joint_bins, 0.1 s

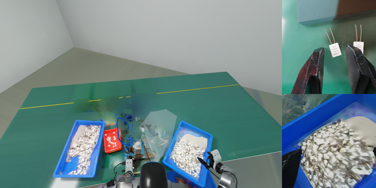R joints 29 -66 -57 1 40 41 71, 205 -366 217, 72 37 -59, 39 -91 -9, 82. L joints 2 57 -46 -46 -82 19 73, 155 134 12, 49 3 -87, 7 -100 0, 22. Camera -49 69 1094, 67 -1 -74, 1 -100 2

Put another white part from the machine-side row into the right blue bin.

128 128 128 128 128 128 128 255 128 128 128 128 129 128 128 59
